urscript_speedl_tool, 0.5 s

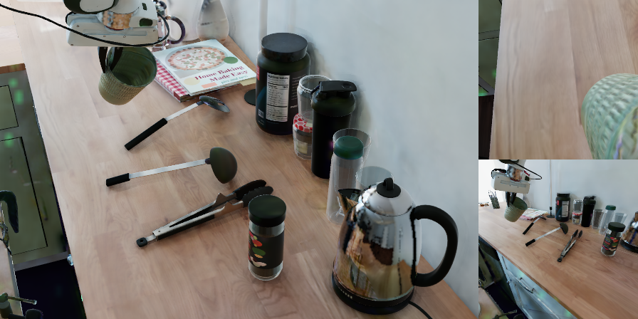R -316 705 1367, -28 91 31, 93 17 33, 8. Camera 893, 0 58 81, 100 0 0

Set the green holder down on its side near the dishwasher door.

speedl(in_tool([0.020, -0.030, 0.080, 0.31, 0.44, -0.42]), a=5)
rq_move(255)
